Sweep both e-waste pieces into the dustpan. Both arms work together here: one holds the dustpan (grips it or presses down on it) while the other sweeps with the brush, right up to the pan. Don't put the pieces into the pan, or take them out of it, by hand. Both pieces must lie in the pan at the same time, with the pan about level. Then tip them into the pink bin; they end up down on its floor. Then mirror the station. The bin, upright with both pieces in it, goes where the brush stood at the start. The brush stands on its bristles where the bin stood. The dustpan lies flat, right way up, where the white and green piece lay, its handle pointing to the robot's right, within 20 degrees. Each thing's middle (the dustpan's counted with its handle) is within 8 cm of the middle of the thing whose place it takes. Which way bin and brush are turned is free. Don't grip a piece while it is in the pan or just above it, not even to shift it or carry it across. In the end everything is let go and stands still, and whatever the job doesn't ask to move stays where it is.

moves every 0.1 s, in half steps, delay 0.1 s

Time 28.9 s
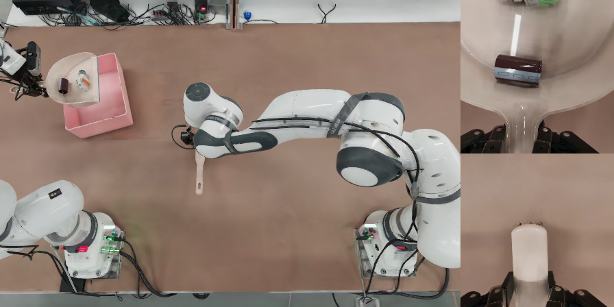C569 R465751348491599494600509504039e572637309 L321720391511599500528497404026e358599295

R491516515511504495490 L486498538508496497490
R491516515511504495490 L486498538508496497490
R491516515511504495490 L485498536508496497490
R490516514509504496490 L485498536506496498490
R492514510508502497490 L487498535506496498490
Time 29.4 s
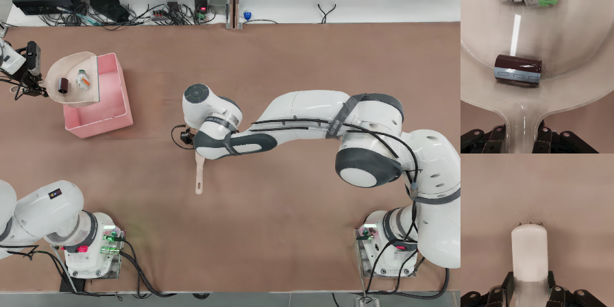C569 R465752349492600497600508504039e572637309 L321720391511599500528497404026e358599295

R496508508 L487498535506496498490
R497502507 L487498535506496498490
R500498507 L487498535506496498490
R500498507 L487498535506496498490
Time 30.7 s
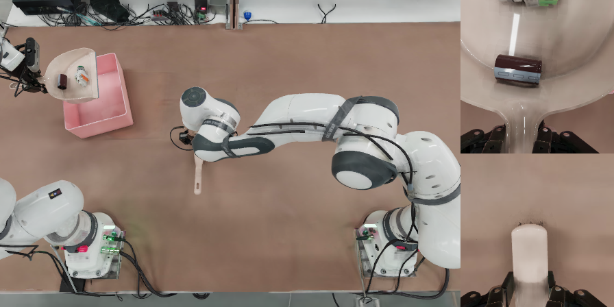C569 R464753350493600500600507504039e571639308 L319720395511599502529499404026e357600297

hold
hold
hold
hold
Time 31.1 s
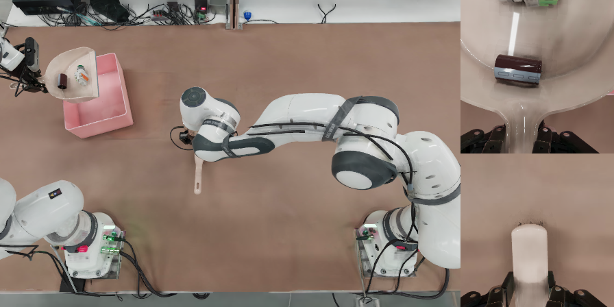C569 R464753351493600500600507503039e571639308 L319720395512599503530499405026e357600297

hold
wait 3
L497502499497500517490
L496506498490500533490
L494508494484500549490
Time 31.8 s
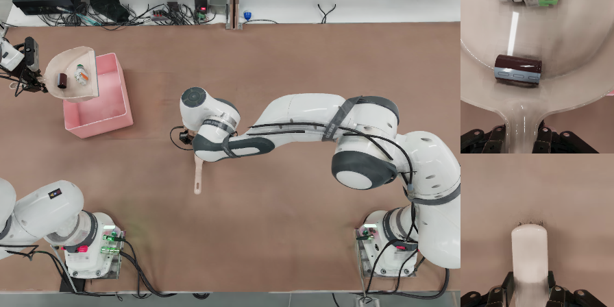C569 R464753351493600500600507503039e571639308 L318720396510599503530500405026e357600297

L500512493481500558490
L501512494482502560490
L497512492482502560490
L496510493482502560490
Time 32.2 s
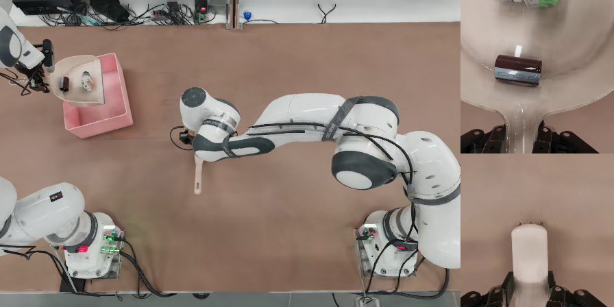C569 R464753351493600500600507503039e571639308 L318721396484599494530499405026e359600299

L496508491482500560490
L498502494481500563490
L503494501481500563490
L503480508482502564490
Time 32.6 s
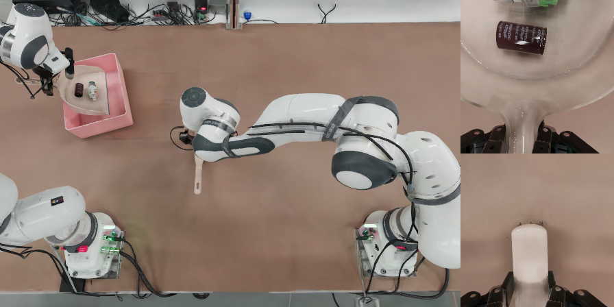C569 R464753351493600500600507503039e571639308 L320724394458590485531498405026e362602304

L502468513482502564490
L495446515485502565490
L489428517485502565490
L488416518486504566490
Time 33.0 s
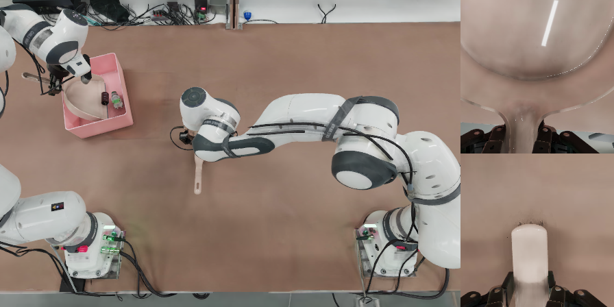C569 R464753351493600500600507503039e571639308 L323721394435573476531497405026e366605311

L489412519486504566490
L499418520486504566490
L508426523486504566490
L513434527486506566490
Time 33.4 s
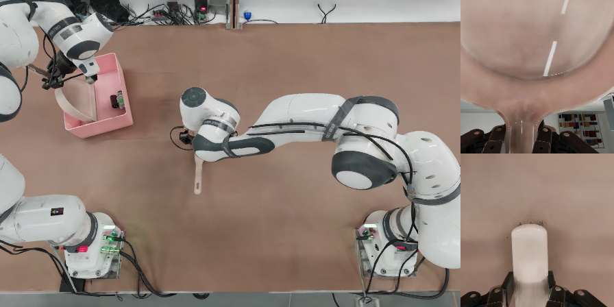C569 R464753351493600500600507503039e571639308 L323710394418549470532496405026e370609317

L517438529488506565490
L508452531494506549490
L499464527499506534490
L489470524503506522490
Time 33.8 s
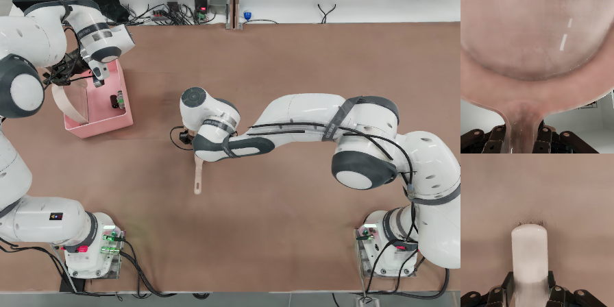C569 R464753351493600500600507503039e571639308 L328705395409526468532496405026e375615324

L482468519504504517490
L473470513512504497490
L466478510518506476490
L460486505523506459490
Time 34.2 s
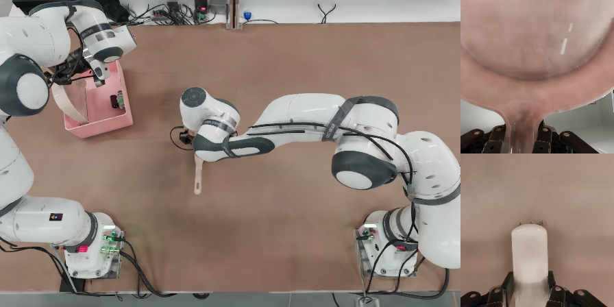C569 R464753351493600500600507503039e571639308 L327706396409526468533497406026e375616325

L457486490524504446490
L456482476523504440490
L461482470523506440490
L466488467521506441490
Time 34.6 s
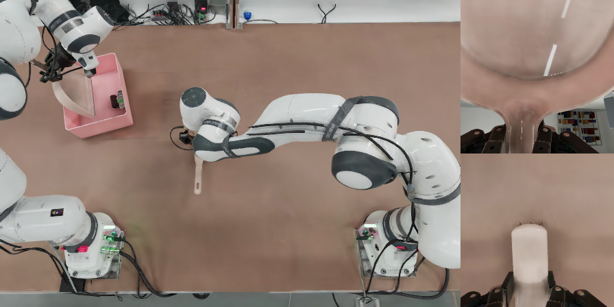C569 R464753351493600500600507503039e571639308 L321708399421554472533499406026e369609317

L470494465521506441490
L471500467519506442490
L469502468520506444490
L469504468520506444490
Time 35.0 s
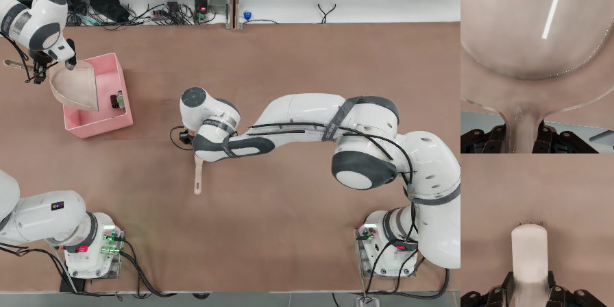C569 R464753351493600500600507503039e571639308 L316709397444580479533498405026e364602305

L470504469522506442490
L481500472515504461490
L489494476510504482490
L506494480502504496490
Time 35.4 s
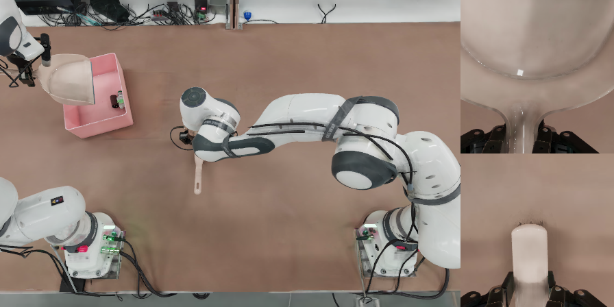C569 R464753351493600500600507503039e571639308 L310711395469594488532499405026e361599298

L519494485
L519494485
L515494486
L511492483
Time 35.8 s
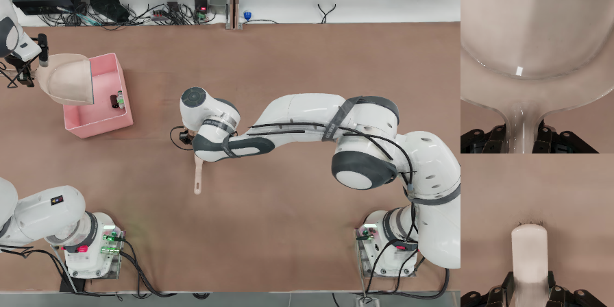C569 R464753351493600500600507503039e571639308 L310711395470595489532499405026e361599297

L511492483
L511492483
L511492483
L511492483
L509492485
L506492487
L501494490
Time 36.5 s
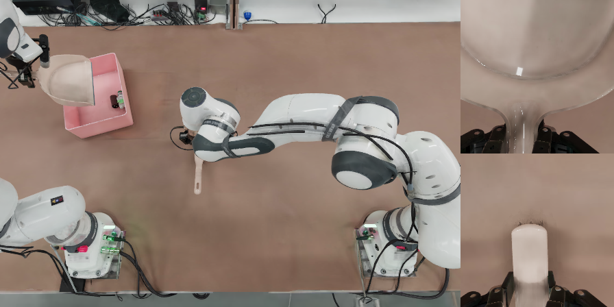C569 R464753351493600500600507503039e571639308 L312710394470595489531499405026e362599296

L497496495
L496500501
L495502503
L493504504
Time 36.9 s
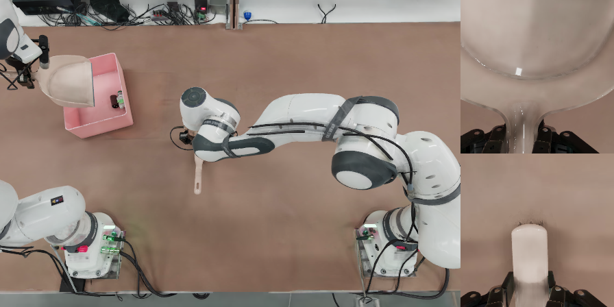C569 R464753351493600500600507503039e571639308 L312709392469595489530499405026e363598294

L493504504
L493504504
L493504504
L496504505
L496504505
L499504506
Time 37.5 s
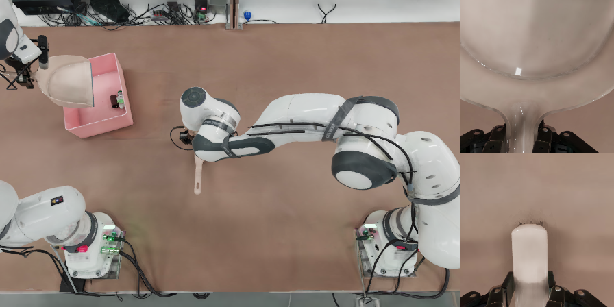C569 R464753351493600500600507503039e571639308 L312709392469595489530499405026e363598294

L499504506
R500500500500500500537 L511492505500498500490
R500500500500500500537 L519478504500494500490
R500500500500500500537 L555476504502484499490
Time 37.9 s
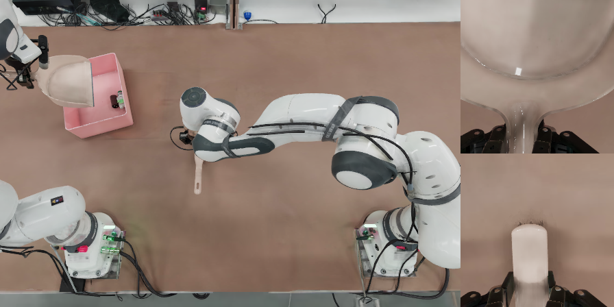C569 R464753350493600500600507503043e571639308 L312709393469595490530499405026e363598294

R500498500500500500529 L586474503502472499490
R503468501500500500518 L623484501500460500490
R503438501500500500506 L646494500499452498490
R506408501 L658506499499448498490
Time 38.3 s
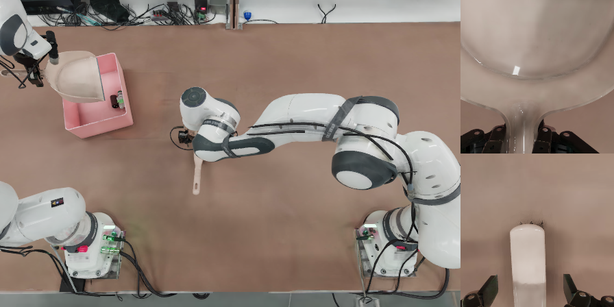C569 R464752351493600500600507503076e571638308 L324708393472595488540500409026e365597293

R509386499 L656514500499446498490
R515394497 L651520501498446501490
R518412495 L648526503497446499490
R549440494496492498500 L648530506497446499490
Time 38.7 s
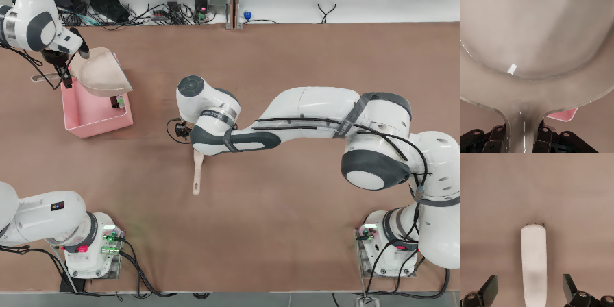C569 R464738352493600501600507504076e574632306 L349709392477596483561501421026e369597294

R577460493493484497500 L648534510497446499490
R619472496492474496500 L647536513497446499490
R651472496491464497500 L650536514497446499490
R668472493489460498500 L650534514497444499490
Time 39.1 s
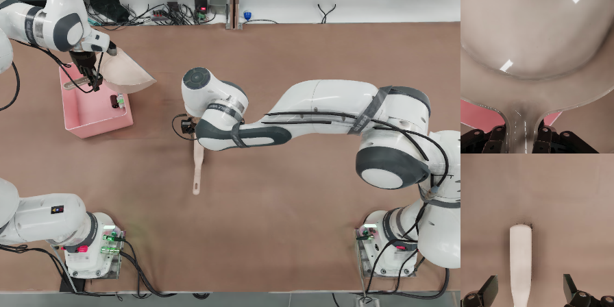C569 R473732353496600501599504510076e580625305 L372714392483596480578501438026e372599298

R676470487490458499500 L652534512497444499490
R679472480488458500500 L652532512497446499490
R675476475489458502500 L655534513497446499490
R671478476489458502500 L656534515497446499490
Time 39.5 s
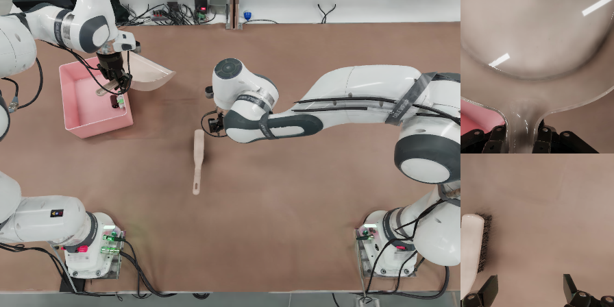C569 R498730355501600498596500529076e593612304 L395719392490597477591500459026e375601303

R668478478492458503500 L657536516497446499490
R666478479492458503500 L658536518498446501490
R663478481492458503500 L659538520500446500490
R652478484493460504500 L662540520500446500490
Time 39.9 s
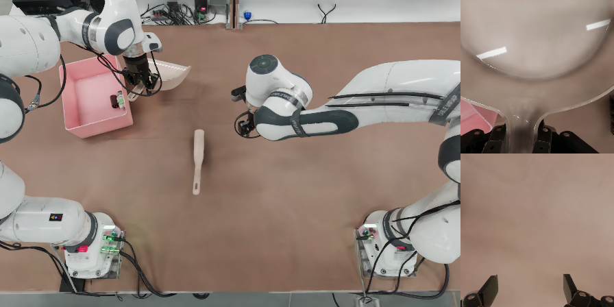C569 R523728354505600495588498548076e606603298 L417723392496597476598500482026e379604309

R642478486495462503500 L664540519500446500490
R611480487496470505500 L664540519499446498490
R588480488497474507500 L664538519499446498490
R550484489498482508500 L664538519499444498490
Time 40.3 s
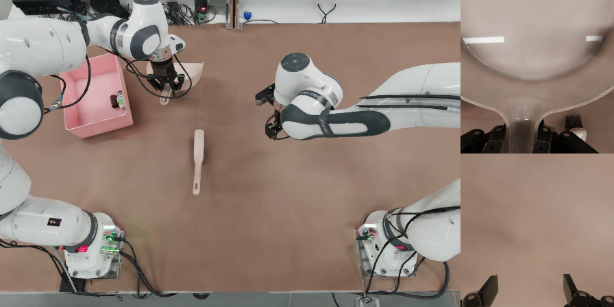C569 R544727354509599494579497562076e616598292 L441728393501597477600500506026e385609315

R522486490498488508500 L664538519500444500490
R503490493498494508500 L665540518498446501490
R495490496498496508500 L665540518498446501490
R492492498498496508500 L662544520497446499490
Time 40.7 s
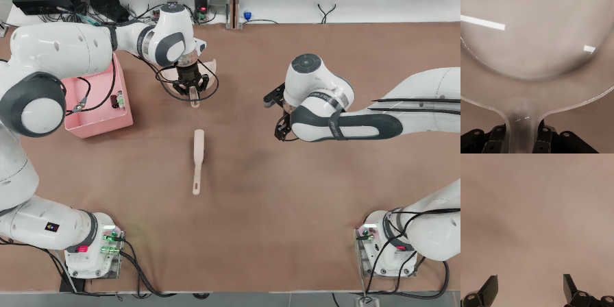C569 R550726353510599494576496565076e620596289 L464732393507598480595500530026e393615320

R492492498498496508500 L659546523497446499490
R492492498498496508500 L650550521498448501490
R493492497498496508500 L644554522498450501490
R493492497498496508500 L624556521498456501490
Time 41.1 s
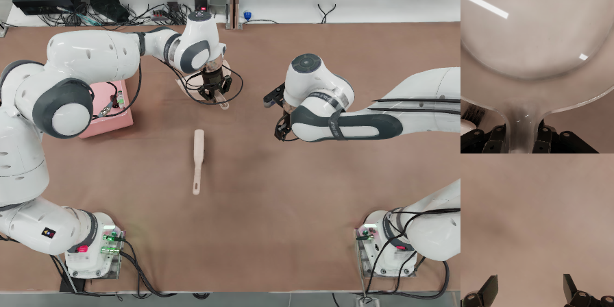C569 R550726353509599494576497565076e620596289 L486737393511598483586499551026e403623324

R496492498497496507500 L607558521498462501490
R496492498497498507500 L571564520498472501490
R496490498497498507500 L543568522497480499490
R496490498497498507500 L520568520497486499490
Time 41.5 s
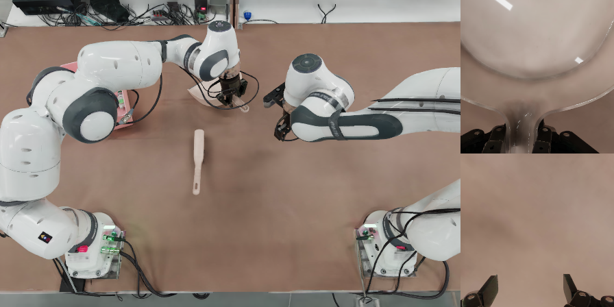C569 R549726353509599494575497566076e620596289 L500744394513598485578499563026e411632326

R496490498499498506500 L511566517497488499490
R497490499499498506500 L510558512498490501490
R497490499499498506500 L513552508498490501490
R497490499499498506500 L514536507498492501490
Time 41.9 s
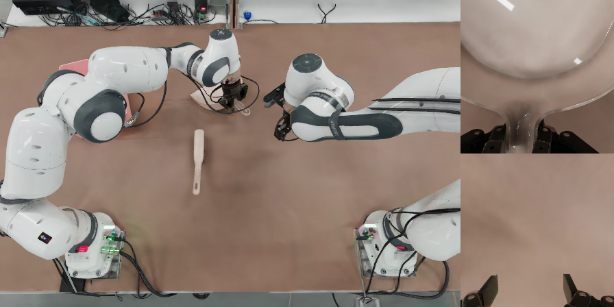C569 R549726353508599494575498566076e620596289 L501752394514598486577499564026e413636328

R497490499499498506500 L513528508498492501490
R497490499499498506500 L511522509498492501490
R499492498 L511520509498492501490
R499494496 L511520509498492501490
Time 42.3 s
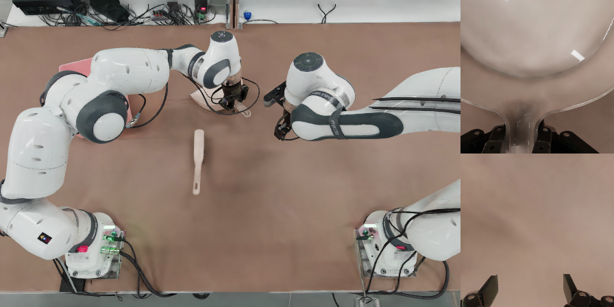C569 R549725353507600494575499566076e620596288 L501753394514598486577499564026e414638328

R499498496 L511520509498492501490
R499500496 L511520509498492501490
R498502497 L511520509498492501490
R498502497 L509520506498492501490
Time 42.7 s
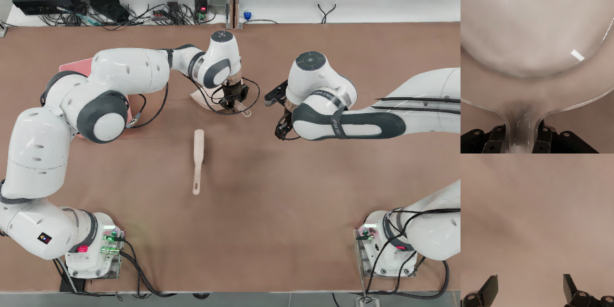C569 R549725353506600494575499566076e621596288 L502754395514598486576499565026e414638328

R498502497 L505516504498494501490
L499512503
L497506502
L495506503
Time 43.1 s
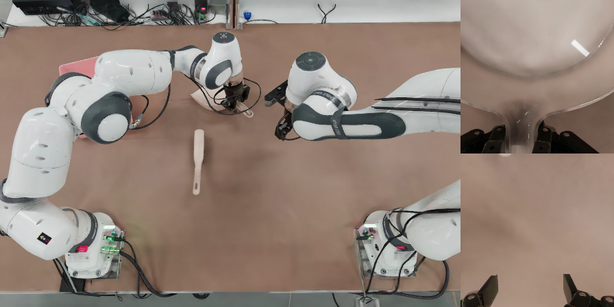C569 R549725353506600494575499566076e621596287 L503755395515598486574499567026e415640329

L495506503
L495506503
L495506503
R500500500500500500486 L495506503498500501531
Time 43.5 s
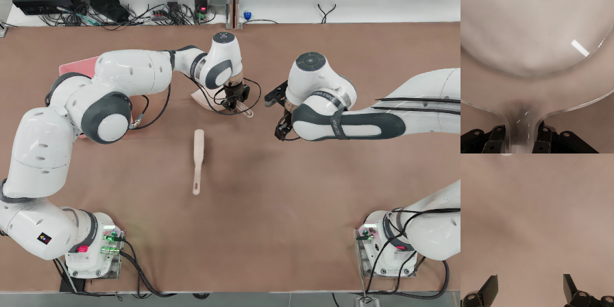C569 R549725353506600494575500566076e620596287 L503755395515598486574499567026e415640329

R500500500500500500486 L494506502498500501531
R500500500500500500487 L494506502498500501531
L494504502498500501522
L496498501498500501510
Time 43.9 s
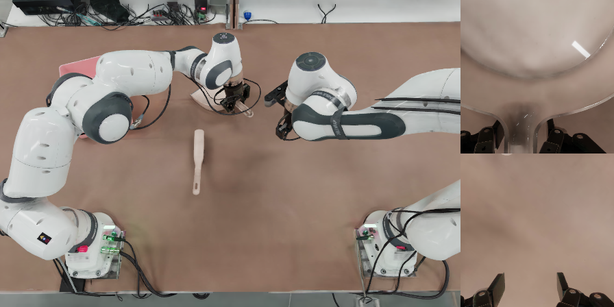C569 R549725353506600494575500566063e620596287 L503757395514598485574499567052e415641329

L496494501
L494490499
L493490497
L493490497
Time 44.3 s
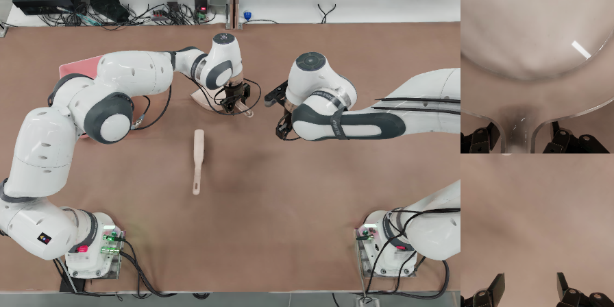C569 R549725353506600494575500566063e620596287 L504757396515598485574499567056e415641329

L493492497
L492492496
L492492496
L492492496
L492492496
L488462500
L484432505
L479396509
L473370510
L474368505
L477378498
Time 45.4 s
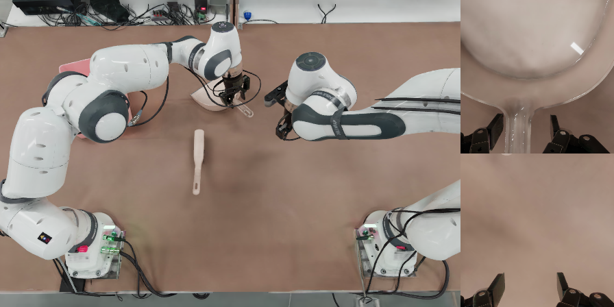C569 R549725353506600494575500566063e620596287 L502746399514598486574499568056e413638329

L471408488498502501500
L463436484
L427460481498506501500
L393472475498508501500
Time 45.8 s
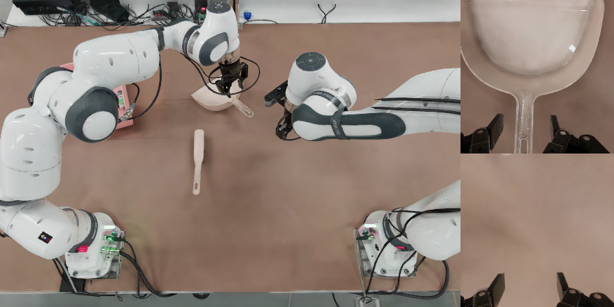C569 R549725353506600494575500566063e620596287 L499732402514598487574499568056e410631326

R480500518 L355478473498514501500
R459502536 L331476472503516501500
R430504565 L322474469504516499500
R405510589 L321474465504516499500
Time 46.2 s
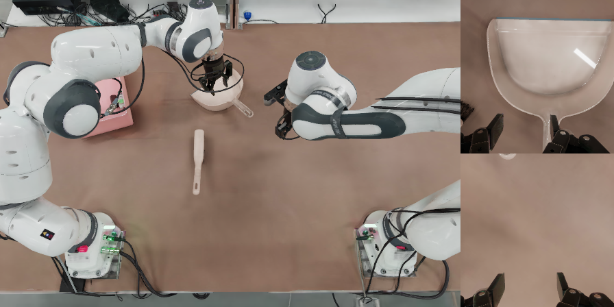C569 R547724354505600495575500566063e620596289 L481731403510599487576500565056e402623324

R387520605 L324474458503516498500
R381530614496500493500 L327476459505514497500
R377536619496500491500 L328480460506514498500
R379538622498500489500 L329482462506514498500
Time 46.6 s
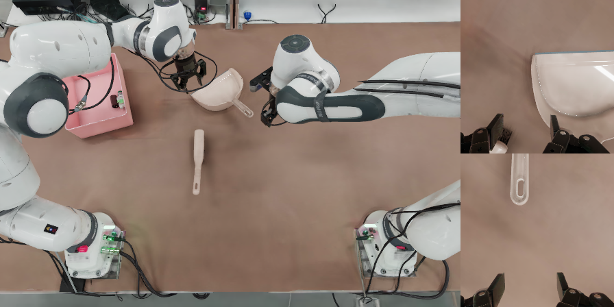C569 R533722365501600495575503566063e613601298 L456729403509599488580500560056e392613318

R379538622498500489500 L330482461506516498500
R381536621500500488500 L333480464508516497500
R385534616500502488500 L334480466508516497500
R388534610502502489500 L335480465508514497500
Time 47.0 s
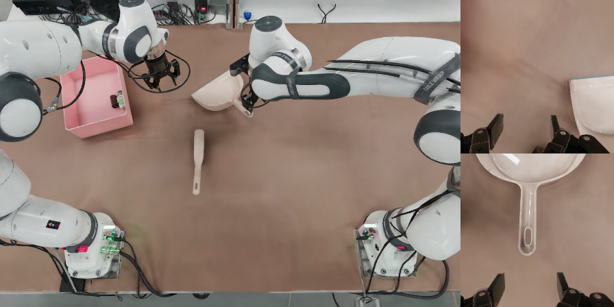C569 R518723380501600492574504567063e601611311 L431727402507599490583500555056e384606311

R403536597504502488500 L337480464508514497500
R419536584504502488500 L340482464507514496500
R447536561506504487500 L341482466507516496500
R471534543506504487500 L342482467508516497500
